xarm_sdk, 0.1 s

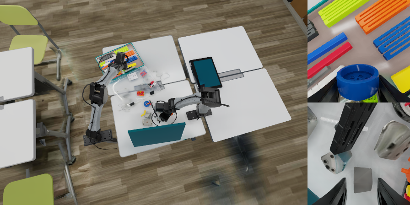R 27 -118 23, -20 20 -96, 64 -72 -28, 42. L 560 118 48, 62 -7 -78, -30 -94 -16, 49. Camera -166 31 1160, 28 -9 -96, -23 -97 2
right.set_servo_cartesian([27.1, -118.1, 22.9, -163.8, 0.7, 41.9])
right.set_gripper_position(360)
left.set_servo_cartesian([559.8, 117.9, 48.0, -168.6, -37.2, -24.4])
left.set_gripper_position(420)

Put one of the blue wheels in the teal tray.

right.set_servo_cartesian([27.0, -118.1, 23.2, -163.7, 0.1, 41.9])
right.set_gripper_position(315)
left.set_servo_cartesian([560.6, 117.1, 50.3, -169.1, -37.5, -24.2])
left.set_gripper_position(558)
